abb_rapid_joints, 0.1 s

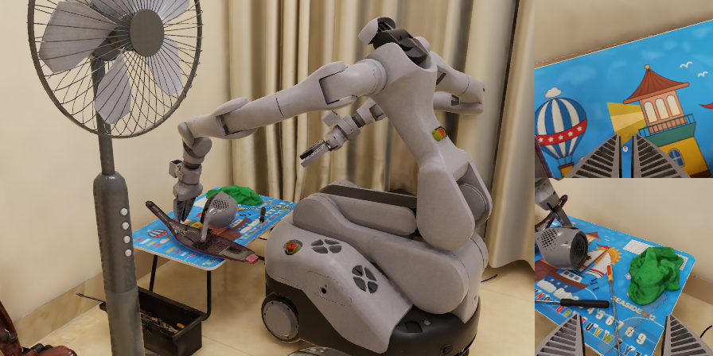R joints -104 -54 35 -138 48 -37 17, 418 -230 197, 63 47 -61, 60 -80 0, 80. L joints -16 31 82 -56 -100 52 25, 664 198 40, 34 -6 -94, -16 -99 0, 11. Camera -689 1515 875, 56 -76 -34, -81 -59 0
T_ROB_R: MoveAbsJ [-103.7,-54.4,35.2,-138.4,48.4,-36.9,17.3], vmax, fine, tool0;
T_ROB_R: g_MoveTo 79.9;
T_ROB_L: MoveAbsJ [-16.1,30.8,81.8,-56.1,-99.7,51.6,25.0], vmax, fine, tool0;
T_ROB_L: g_MoveTo 10.7;

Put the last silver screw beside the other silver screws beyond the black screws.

T_ROB_R: g_MoveTo 80.5;
T_ROB_L: MoveAbsJ [-15.6,30.4,82.3,-55.4,-99.0,50.8,24.3], vmax, fine, tool0;
T_ROB_L: g_MoveTo 12.0;
